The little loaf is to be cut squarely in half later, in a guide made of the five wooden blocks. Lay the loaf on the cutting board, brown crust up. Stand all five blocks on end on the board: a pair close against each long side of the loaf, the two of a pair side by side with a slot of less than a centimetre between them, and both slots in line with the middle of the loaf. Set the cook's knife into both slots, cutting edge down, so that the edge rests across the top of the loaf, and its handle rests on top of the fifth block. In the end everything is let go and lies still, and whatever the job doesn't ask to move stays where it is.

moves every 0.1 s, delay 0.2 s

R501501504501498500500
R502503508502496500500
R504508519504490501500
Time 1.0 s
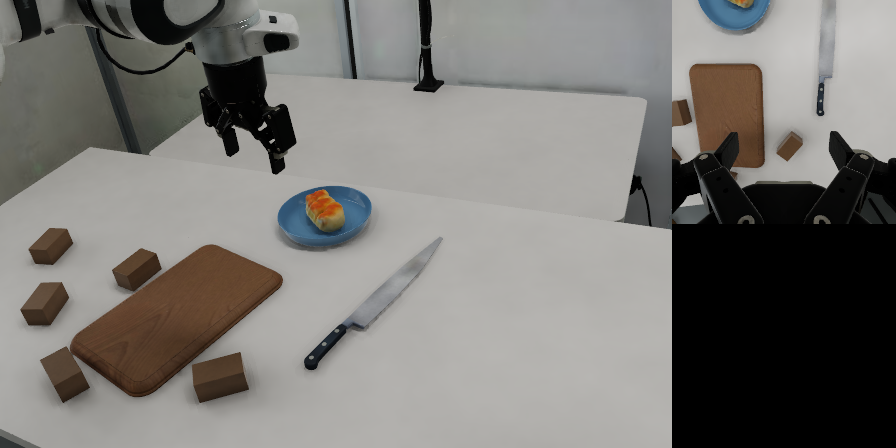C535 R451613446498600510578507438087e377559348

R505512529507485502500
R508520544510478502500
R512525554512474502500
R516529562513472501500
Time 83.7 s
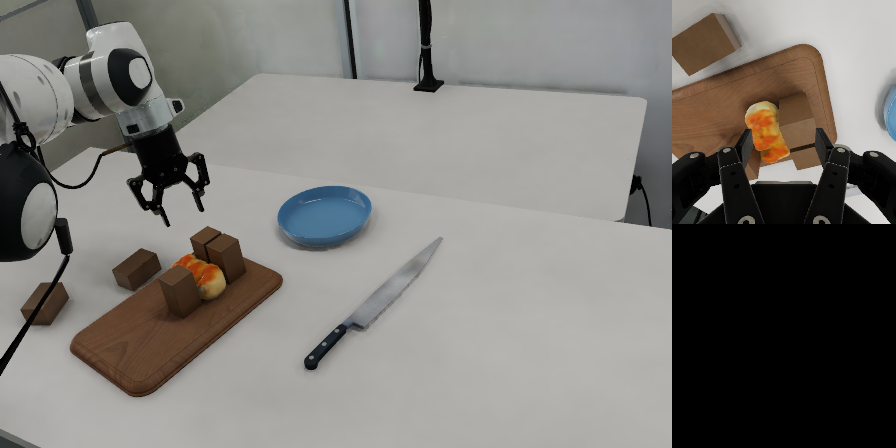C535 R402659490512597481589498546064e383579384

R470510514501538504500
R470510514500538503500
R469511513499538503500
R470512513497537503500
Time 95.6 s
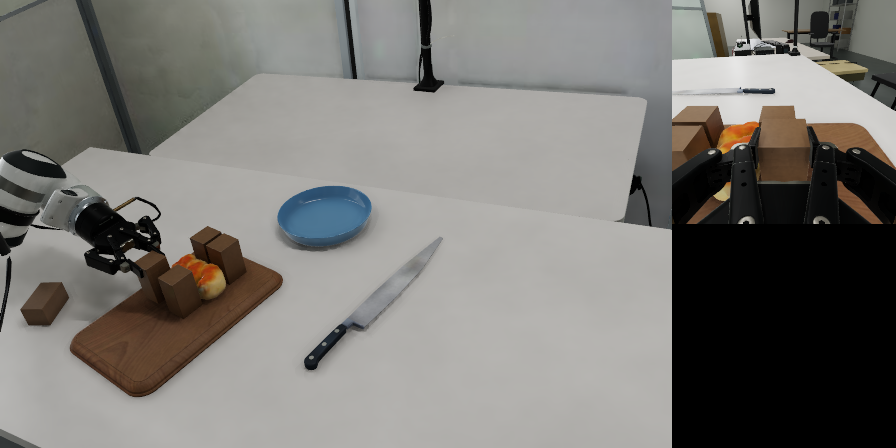C535 R394666465575525439437501423046e345601402

R506504496
R506503496
R504500496
R501498496
R499497497
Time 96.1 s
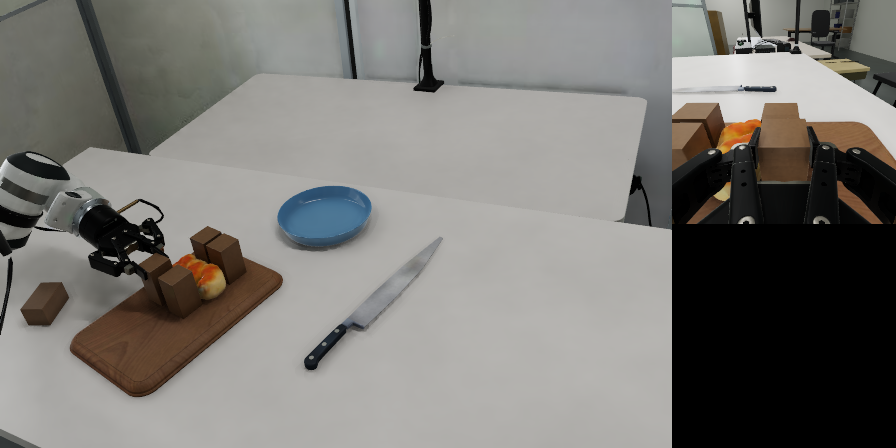C535 R396668465575525439437501422046e346601402

R498498498
R497500499
R497501499
R498502500
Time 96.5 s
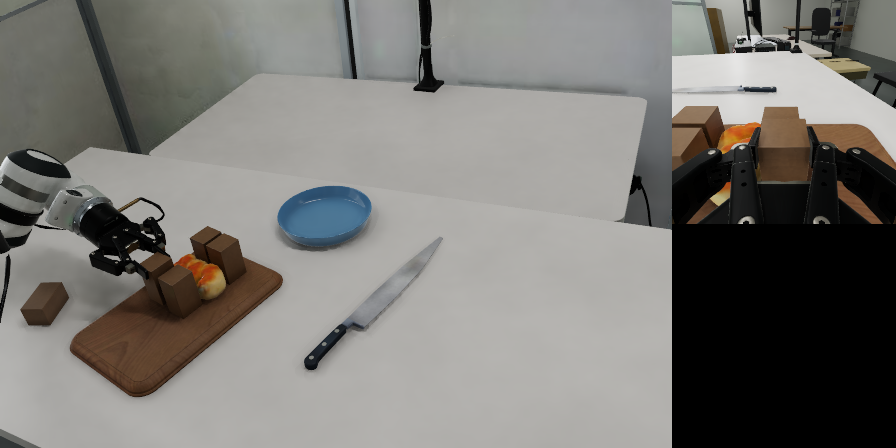C535 R396666464575527440437501422046e346599401

R499502500
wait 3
R501503502
R503505504
R503505504
R504507504
R503509505
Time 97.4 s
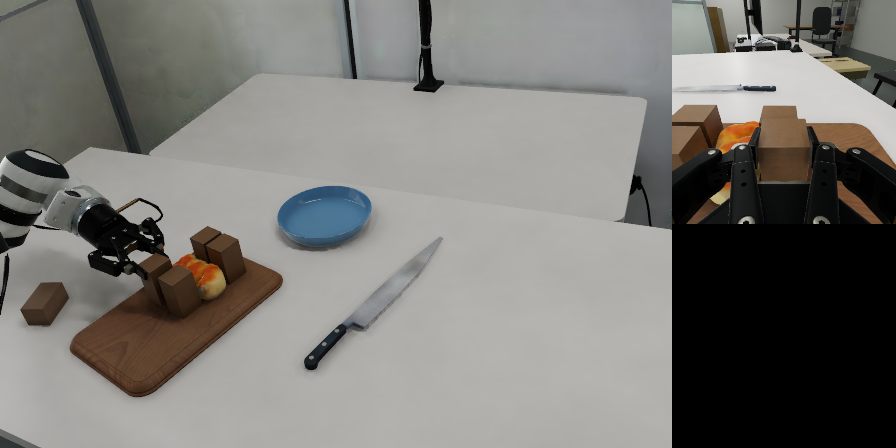C535 R396667464575527440437501422046e346599401

R502510504
R501510504
R501509504
R500507504
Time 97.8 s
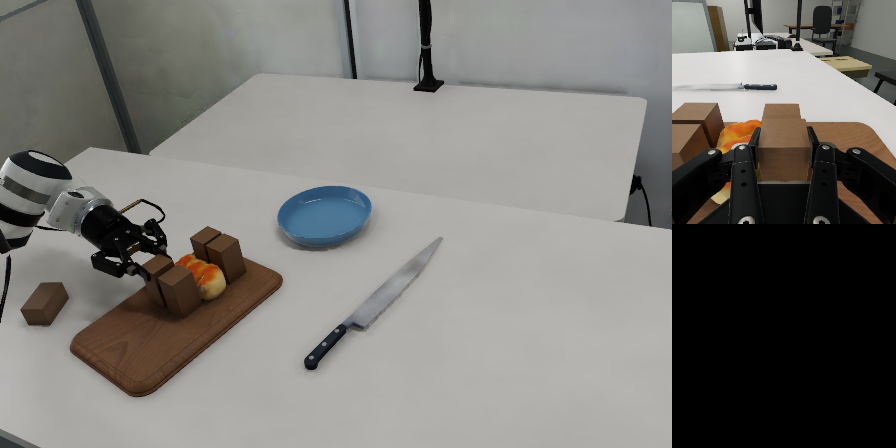C535 R396668465575527440438500422046e347599401

R500506504
R500505504
R500504504
R500504504
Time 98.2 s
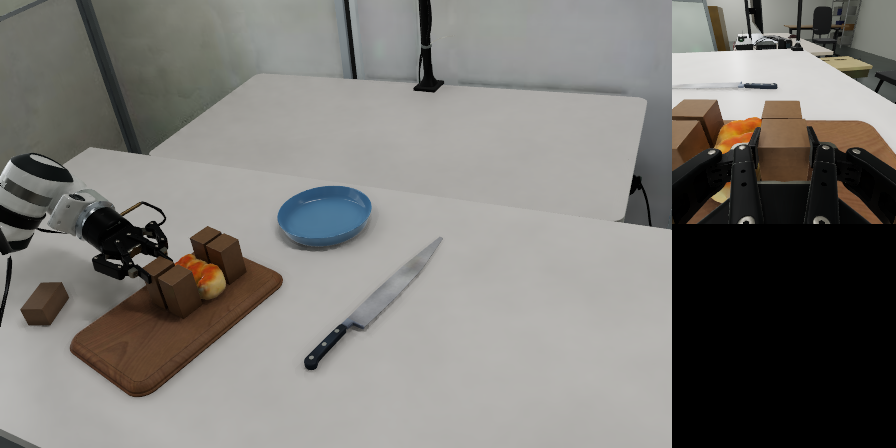C535 R396669465575527440438500422046e346600402

R500504504
R500503503
R499502503
R499501501
hold
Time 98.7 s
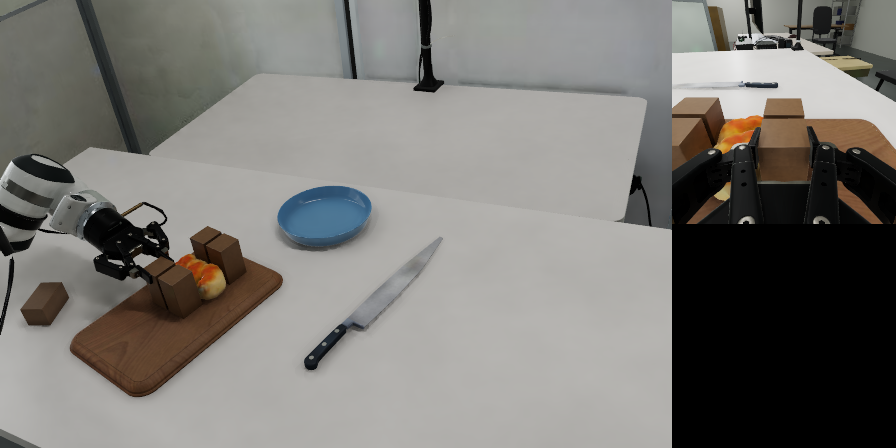C535 R397670466575527440438501422046e346601402

hold
hold
R499501499
hold
